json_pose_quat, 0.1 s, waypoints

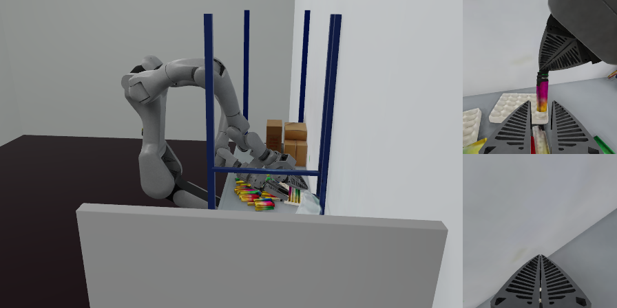R 680 -148 87, 72 20 -67, -34 -74 -59, 0. L 605 -121 34, 88 -25 -39, -27 -96 1, 39. Camera 527 -1767 824, -9 93 -34, 99 10 0
{"right": {"position": [0.680, -0.148, 0.087], "rotation": [0.227, -0.868, 0.283, -0.340], "gripper": 0.000}, "left": {"position": [0.605, -0.121, 0.034], "rotation": [0.080, 0.827, -0.111, 0.545], "gripper": 0.039}}

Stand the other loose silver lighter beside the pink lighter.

{"right": {"position": [0.680, -0.149, 0.087], "rotation": [0.229, -0.867, 0.283, -0.340]}, "left": {"position": [0.597, -0.118, 0.040], "rotation": [0.081, 0.825, -0.113, 0.547], "gripper": 0.041}}
